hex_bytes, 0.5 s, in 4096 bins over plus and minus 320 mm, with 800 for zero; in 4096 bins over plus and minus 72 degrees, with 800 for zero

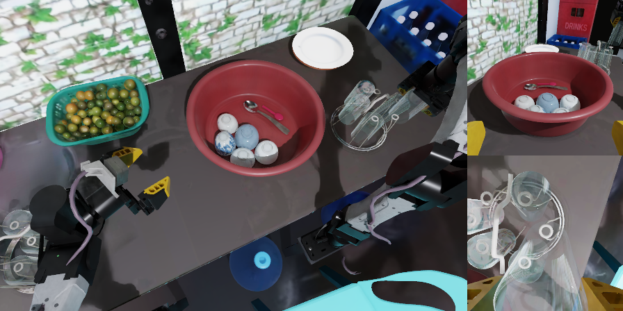R 466 537 396, 18 96 21, 62 6 -78, 54. L -182 519 204, 68 11 72, 73 -7 -68, 94. Camera 808, 0 91 41, 100 0 0

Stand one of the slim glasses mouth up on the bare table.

58963473CB6378D84E8BA8118758CC6C085D8A3000
